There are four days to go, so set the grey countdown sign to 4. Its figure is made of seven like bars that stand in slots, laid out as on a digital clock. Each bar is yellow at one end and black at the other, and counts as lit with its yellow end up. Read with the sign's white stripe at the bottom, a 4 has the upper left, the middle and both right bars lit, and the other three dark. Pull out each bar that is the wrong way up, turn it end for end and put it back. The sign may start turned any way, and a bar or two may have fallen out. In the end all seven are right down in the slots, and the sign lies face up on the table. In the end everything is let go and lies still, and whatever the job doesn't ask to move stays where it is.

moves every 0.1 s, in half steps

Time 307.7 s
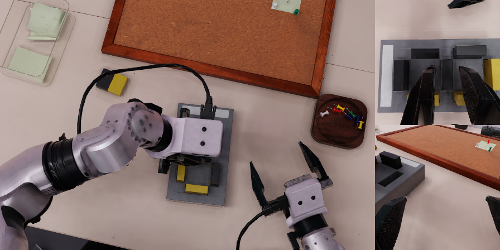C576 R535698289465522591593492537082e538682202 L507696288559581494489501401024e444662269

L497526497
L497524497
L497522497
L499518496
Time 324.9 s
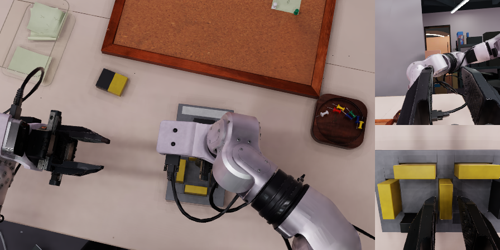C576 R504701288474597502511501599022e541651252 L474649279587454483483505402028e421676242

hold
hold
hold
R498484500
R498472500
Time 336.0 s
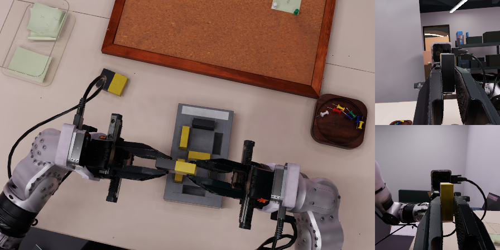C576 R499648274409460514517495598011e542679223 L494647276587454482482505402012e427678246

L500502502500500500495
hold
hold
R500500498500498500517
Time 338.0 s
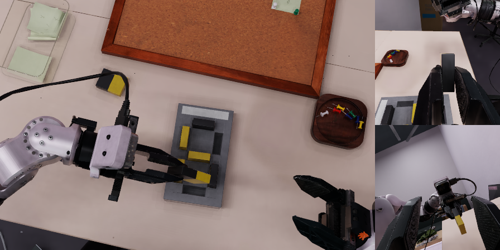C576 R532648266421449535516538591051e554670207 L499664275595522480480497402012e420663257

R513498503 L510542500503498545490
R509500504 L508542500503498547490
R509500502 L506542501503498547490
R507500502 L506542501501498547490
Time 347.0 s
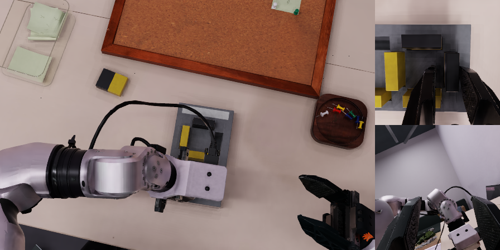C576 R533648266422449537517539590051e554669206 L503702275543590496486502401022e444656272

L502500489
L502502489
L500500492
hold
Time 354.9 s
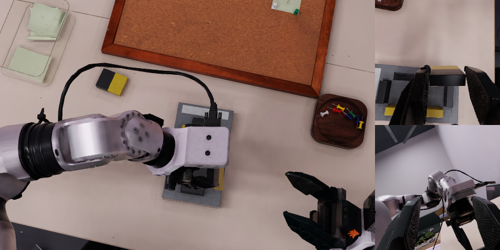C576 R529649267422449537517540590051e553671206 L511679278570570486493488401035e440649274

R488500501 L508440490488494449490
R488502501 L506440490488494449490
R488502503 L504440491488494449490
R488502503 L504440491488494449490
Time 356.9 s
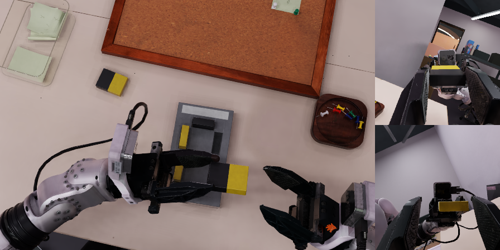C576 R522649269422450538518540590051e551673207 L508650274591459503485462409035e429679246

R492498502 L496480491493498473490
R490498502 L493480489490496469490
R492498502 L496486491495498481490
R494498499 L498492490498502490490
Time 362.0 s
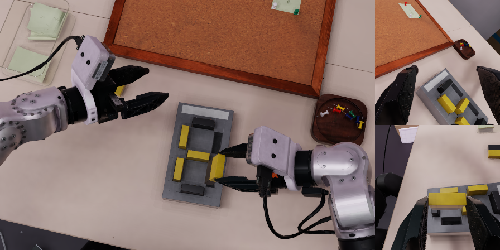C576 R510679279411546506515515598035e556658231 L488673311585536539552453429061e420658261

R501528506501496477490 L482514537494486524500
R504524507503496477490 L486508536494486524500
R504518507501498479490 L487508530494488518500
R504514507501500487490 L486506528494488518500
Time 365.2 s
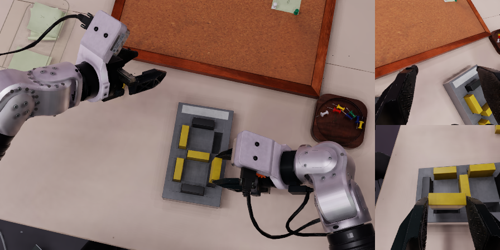C576 R510690280418557505514513598035e555659233 L485677320566560545572465440061e427652268

R500508498
R500506498
R500506498
R500506498
R500504498
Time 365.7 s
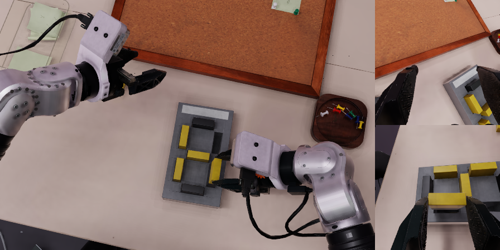C576 R509691280418557504514513598035e555659233 L485677320566560545572465440061e427652268

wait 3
R500504500
R500510498
R500512500
R500510500
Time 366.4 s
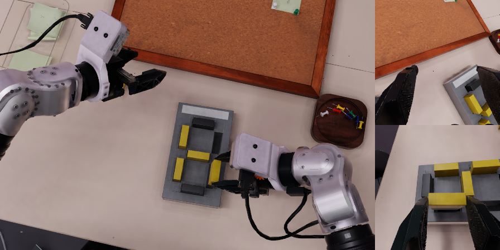C576 R509693280418557504514513598035e555660233 L485677320566560545572465440061e427652268

R505506505
R510504508
R510502506
R507498504
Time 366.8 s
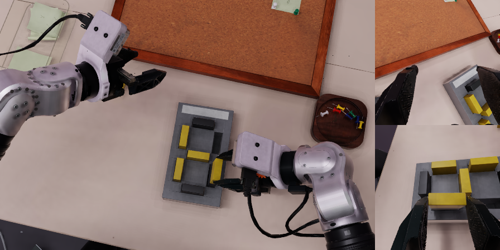C576 R510694280418557504514513598035e554660233 L485677320566560545572465440061e427652268

R507500502
R505500503
R503502503
R502504501
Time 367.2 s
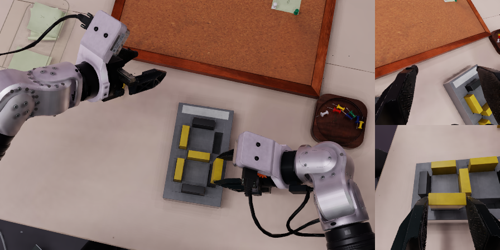C576 R510694281418557504514513598035e554660233 L485677320566560545572465440061e427652268

R500510502
R500514502
R500514502
R500508502
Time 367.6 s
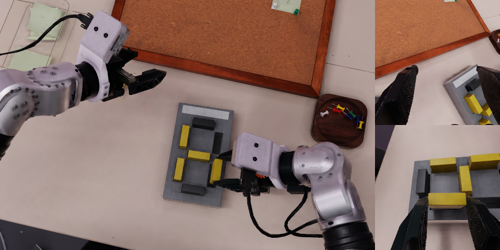C576 R510695281418557504514513598035e554661233 L485677320566560545572465440061e427652268

Re504492501
Re504490501
hold
hold
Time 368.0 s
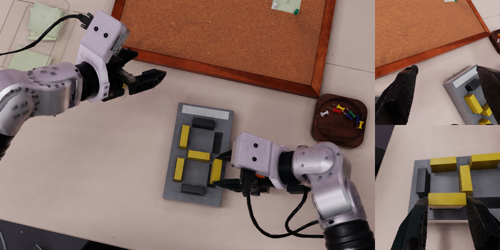C576 R510696281418557503513513598035e554660234 L485677320566560545572465440061e427652268

hold
hold
R497506497508502492490
R492512494513502485490
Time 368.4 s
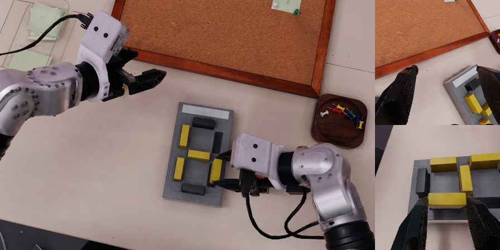C576 R510696281419558506514510598035e554660233 L485677320566560545572465440061e427652268

R494510491511502485490
R494514491509500485490
R496514491509498487490
R494514491509498487490
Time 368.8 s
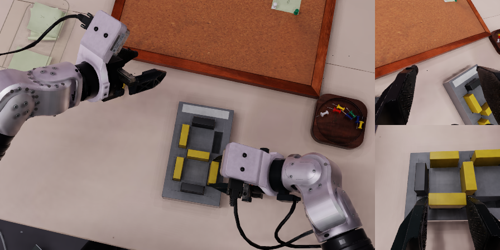C576 R509698280424564511517503599035e556660231 L485677320566560545572465440061e427652268

R497514495506498492490
R497514497
R500512498
R499506496500496500514
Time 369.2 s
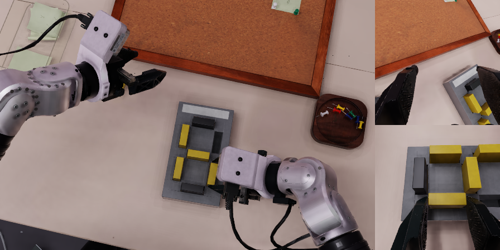C576 R509701280426566513517500599035e556660231 L485677320566560545572465440061e427652268

R499502496500496500510
R499500496498496499506
R497500497
R497498497
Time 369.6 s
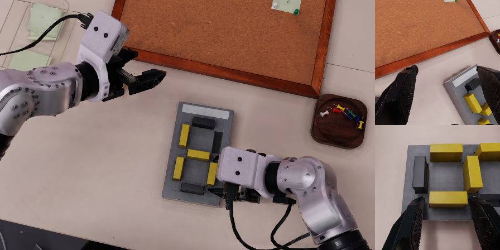C576 R509701280426566512516501599045e555660231 L485677320566560545572465440061e427652268

hold
hold
hold
hold
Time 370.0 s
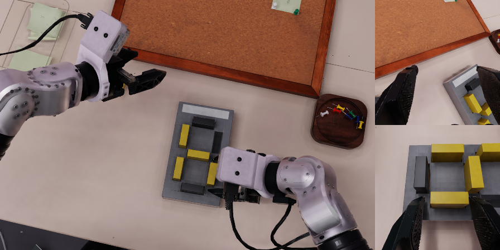C576 R509701280426567511515501599045e555660231 L485677320566560545572465440061e427652268

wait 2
R500486500 L487514505495494512500
R500472500 L473530509491490523500
R500460500 L459548510485484532500
R500458498 L458560504483484533500
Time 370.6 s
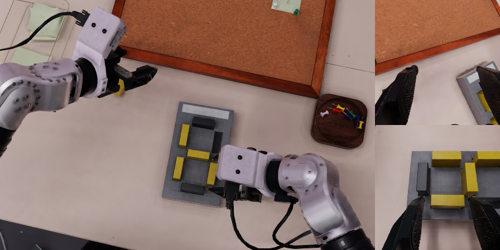C576 R509697280427567511515501599045e556658232 L480681323555569547580473446061e428651269

R500452498504490491507 L454564505484484535500
R500446500508478482507 L452566508484484535500
R500464500506482484500 L466546504489490523500
R505476497502484483500 L468546504491490523500
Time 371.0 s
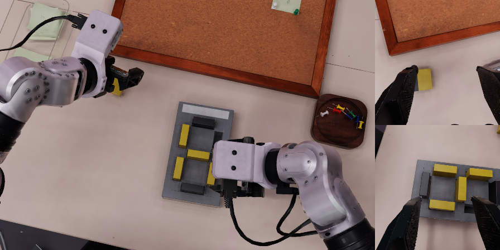C576 R508688280431572506504495600051e557653235 L473690324539580545587483455061e431650271

R506478499502484483500 L470544503493492522500
R507472502503482481500 L467546506491490523500
R506484501501488487500 L476532504494494516500
R504488501502492489500 L482528502493494514500
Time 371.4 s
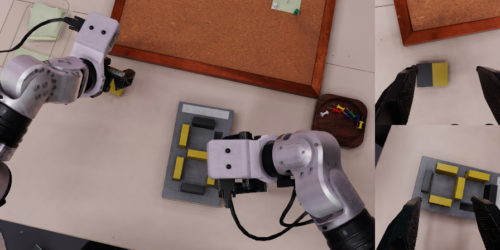C576 R509684280438578502494493600051e556649237 L469696325528585544591490460061e433651271

R505488503502492489500 L487528499495496514500
R503486503503492489500 L489528498495496514500
R502488501502492491500 L489524498497496513500
R503490503501494494500 L490522500497498511500
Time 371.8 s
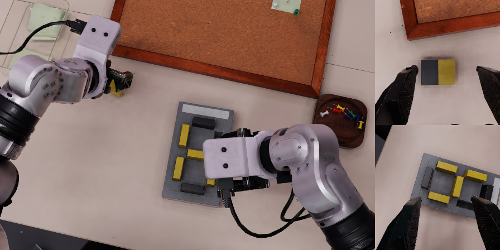C576 R509681280442581500488492599051e555647239 L467699325522588542593494463061e435651272

R503490503501494494500 L492520500497498511500
R503490505502494493500e498476509 L490520502497498511500
R503492503502494493500e499474506 L494518499496498509500
R502496501 L494512499498498507500
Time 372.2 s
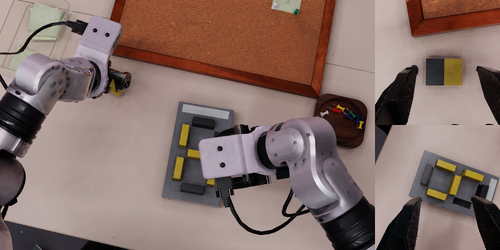C576 R509679281446584499483490598051e555643240 L466702325518589541594498465061e437651272

L498508499
R502502501 L501504498
R503500503 L501504498
R503498503 L501504498
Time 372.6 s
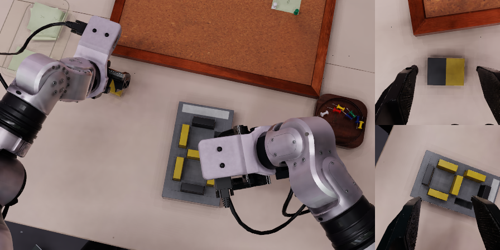C576 R509679281446584498483492598051e555643241 L465702325517590541594498465061e438651273

L503504497
L503504497
hold
hold
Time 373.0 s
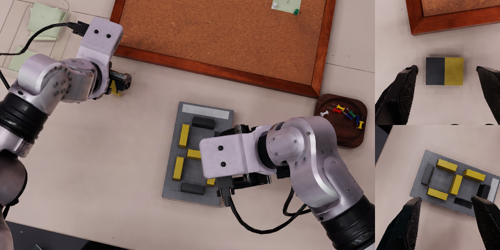C576 R509679281446584498483492598051e555643241 L466703325516590540594499465061e438652273

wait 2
L500512500500504500500
L500522502
L499524502500504502500
L494526499
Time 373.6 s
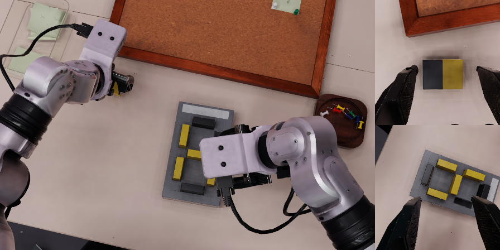C576 R510679281446584498483492598051e555643241 L467705325517590540593499462061e439652273

L492524500
L494522499
L494522499
L494520499
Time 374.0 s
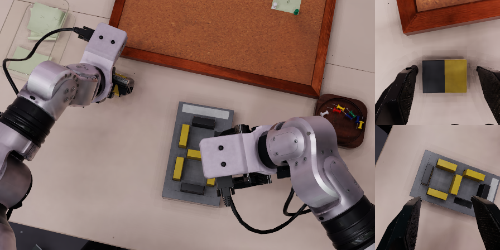C576 R510679281446584498483492598051e555643241 L466708325517590540593499462061e439653272

L496518499
L494514499
L494510499500500502477
L494506499500500502477
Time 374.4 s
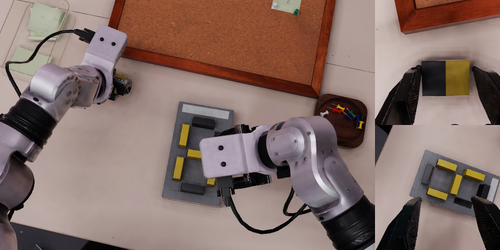C576 R510679281446584498483492598051e555643241 L466710325517590541593499462049e440654272

L496506499500500500487
L495504497498500500492
L495504497498498500492
L493506498499498502492
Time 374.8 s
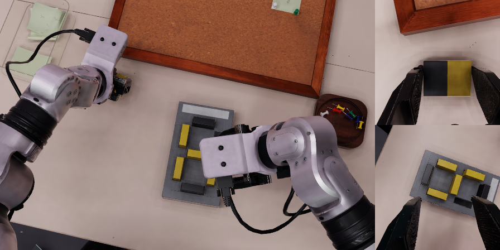C576 R510679281446584498483492598051e555643241 L466710326518589541592499462047e440654272

L493504498
L495504497
L495504497
L495504497
L497504497
L497504497
L497504497
L498504499
L498504499
L498504499
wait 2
R498498500 L500490498
R498494500500500498500 L499476496
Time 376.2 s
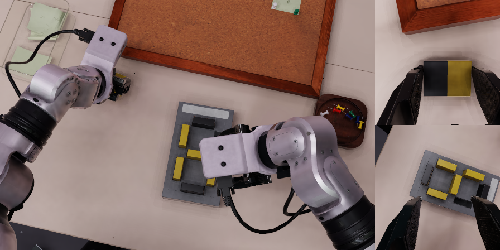C576 R509679281446584498483491598051e555643241 L465710325516590541593501463047e438654272

R496492501501500496500 L504466493510512500490
R496492501 L519456493524524496490
R494494499 L535446493535534491490
R494494499499498496500 L548440494541536490490
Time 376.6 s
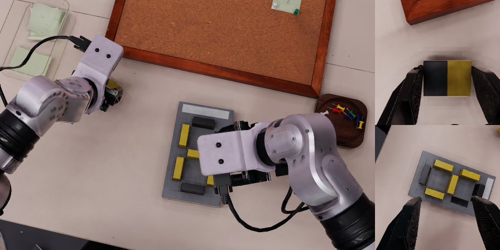C576 R509677282447585499484490598051e554641241 L464707321518587546588507452047e431655269

R496492499e497478505 L550442492541536490490
R496492499501498494500e499476502 L548442492541536490490
R495496497 L544442493543536491490
R495498495 L543446490541536492490
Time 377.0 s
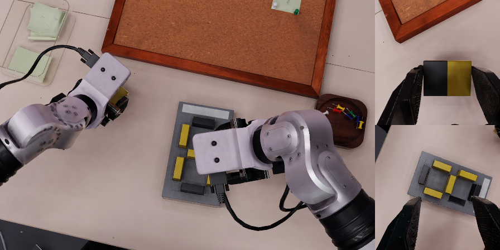C576 R509675282449586500482490598051e554638242 L468702318529578556578515440047e424656265

R493494498499500496500 L544448487542536494490
R494490499 L542448486541536492490
R494490499501498496500 L542448486541536492490
R496492499 L541450484541538492490
